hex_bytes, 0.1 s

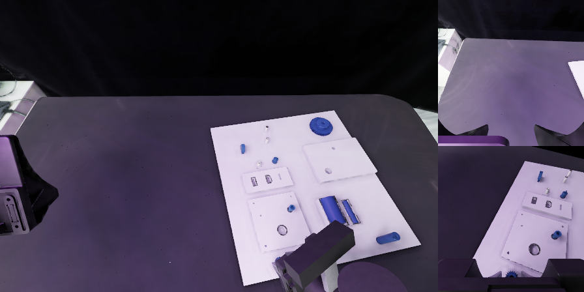R 128 459 35, -40 64 66, 85 0 52, 30. L -258 277 97, -8 68 73, 100 2 9, 73. Camera 491, 1 84 55, 100 -1 0

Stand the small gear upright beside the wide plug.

81F8087F47EF7FD80E9D4800800800800800800004
